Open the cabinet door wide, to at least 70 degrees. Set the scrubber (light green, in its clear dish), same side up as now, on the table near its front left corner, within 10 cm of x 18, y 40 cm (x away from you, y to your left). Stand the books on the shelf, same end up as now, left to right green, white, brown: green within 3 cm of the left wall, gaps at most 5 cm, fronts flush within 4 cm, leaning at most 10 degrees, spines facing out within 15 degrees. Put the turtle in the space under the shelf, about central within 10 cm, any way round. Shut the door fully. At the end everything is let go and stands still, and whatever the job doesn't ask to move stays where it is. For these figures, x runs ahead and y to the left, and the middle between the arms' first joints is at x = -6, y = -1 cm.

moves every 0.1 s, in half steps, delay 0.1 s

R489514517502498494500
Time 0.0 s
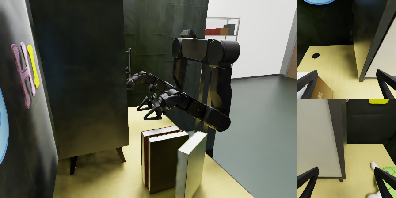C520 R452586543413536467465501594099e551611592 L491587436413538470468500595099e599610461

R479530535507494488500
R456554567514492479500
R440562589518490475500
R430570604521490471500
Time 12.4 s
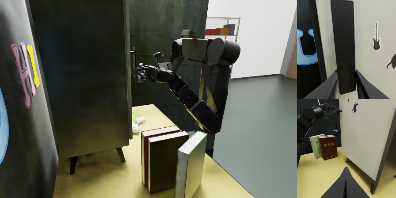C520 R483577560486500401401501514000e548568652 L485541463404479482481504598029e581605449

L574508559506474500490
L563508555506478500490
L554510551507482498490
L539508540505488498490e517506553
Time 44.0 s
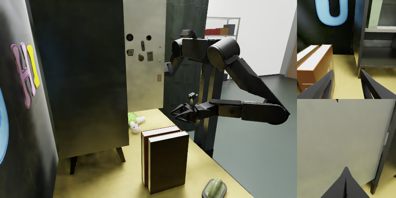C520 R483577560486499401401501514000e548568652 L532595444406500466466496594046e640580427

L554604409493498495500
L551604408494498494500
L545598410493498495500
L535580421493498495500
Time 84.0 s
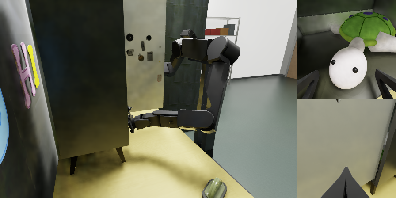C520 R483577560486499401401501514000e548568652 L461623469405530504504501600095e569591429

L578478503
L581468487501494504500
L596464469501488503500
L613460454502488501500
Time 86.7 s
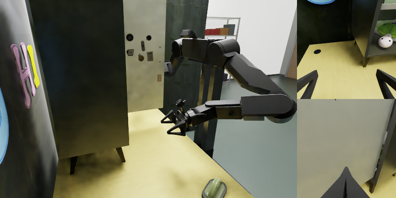C520 R483578559484501401401500516000e548569652 L518601431406526480480500598099e624563405

R534492425496496501500
R529492438496496501500
R523490453495496502500
R518492457497502503500
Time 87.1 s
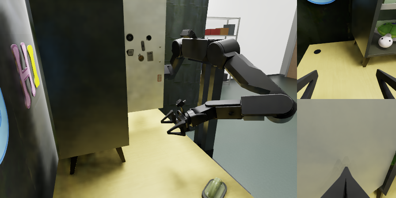C520 R487578548485501401401501515000e548574648 L518601431406526480480500598099e624563405

R518494451497506501500
R523492425496512501500
R523492406495516502500
R523484385491516501500
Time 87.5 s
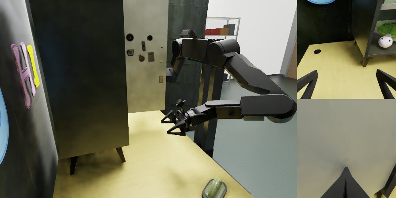C520 R488579538475504403403500525000e550583641 L518601431406526480480500598099e624563405

R515482378491518501500
R500480377491520501500
R489480379491520501500
R473480386491518501500
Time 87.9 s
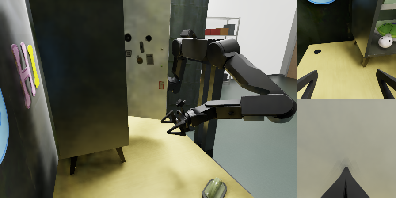C520 R486580517459503409409499541000e552600619 L518601431406526480480500598099e624563405

R461482392492518499500
R445494406496520499500
R442494415494518498500
R441500429496516499500
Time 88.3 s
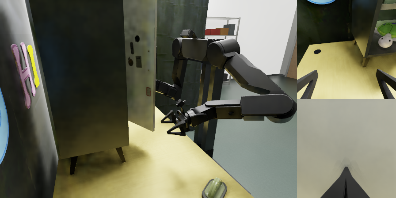C520 R477577498445501416416499555000e548609594 L518601431406526480480500598099e624563405

R442502438499516497500
R449504452499512497500
R459502460499510497500
R471506475501508498500
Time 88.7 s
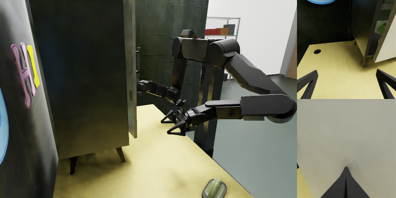C520 R466577489436500423423500564000e542610580 L518601431406526480480500598099e624563405

R484502479e479496488
R486500484e475494497
R488500485500500500500
R483502494500504500500
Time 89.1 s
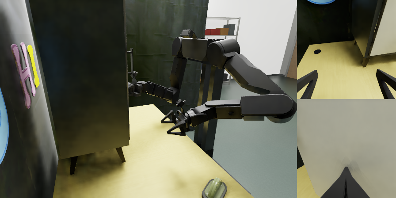C520 R463577486434500425425501566000e539610576 L518601431406526480480500598099e624563405

R484506492
R490502492e483496500
R494502494e486496503
R496500494
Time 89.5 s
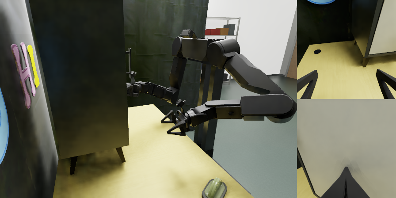C520 R461577485433500426426501567000e538610576 L518601431406526480480500598099e624563405

R494500494
R494500494
R496500494
R496500494
R494500494
R509500510502500501518
R522500527502500501518
R529500544500500500537
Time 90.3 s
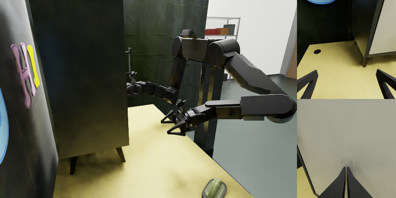C520 R462577486433500426426500567008e538609577 L518601431406526480480500598099e624563405

R532506552501500498525
R528506553501502498536
R526498550498502499525
R525500547500500500536
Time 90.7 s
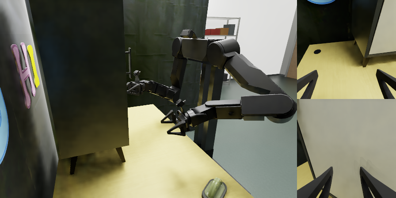C520 R467577494433500426426500567054e543610585 L518601431406526480480500598099e624563405

R525502547500500500525
R522502546500500500529
R522502540500500500518
R513500524500500500510
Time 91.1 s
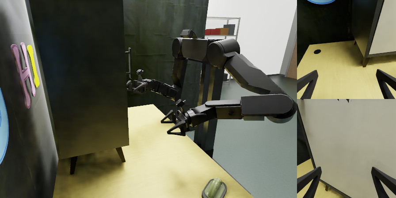C520 R471577502433500426426500567093e547610592 L518601431406526480480500598099e624563405

R507500511
R505500504
R505502504
R505500504
R502502505
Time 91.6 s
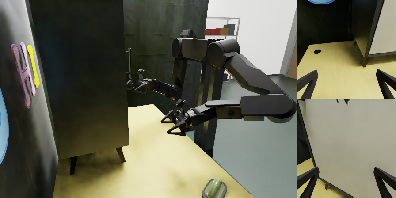C520 R472577504433500426426500567098e549610594 L518601431406526480480500598099e624563405

hold
hold
hold
hold
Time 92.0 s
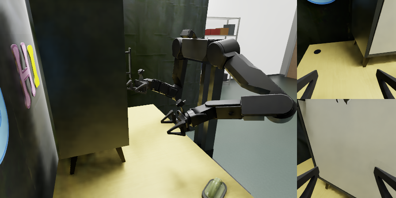C520 R472577504433500426426501567098e549610594 L518601431406526480480500598099e624563405

hold
hold
hold
hold
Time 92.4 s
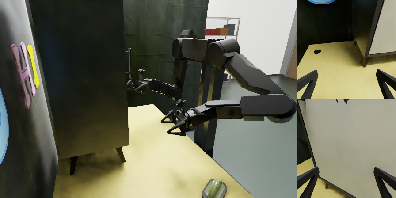C520 R472577504433500426426501567098e549610594 L518601431406526480480500598099e624563405

hold
hold
hold
hold
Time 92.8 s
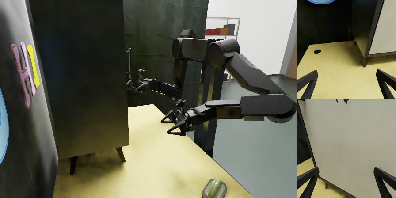C520 R472577504433500426426501567098e549610594 L518601431406526480480500598099e624563405

hold
hold
hold
hold
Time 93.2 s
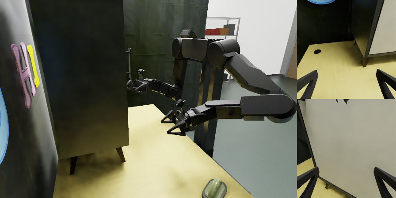C520 R472577504433500426426501567098e549610594 L518601431406526480480500598099e624563405

done
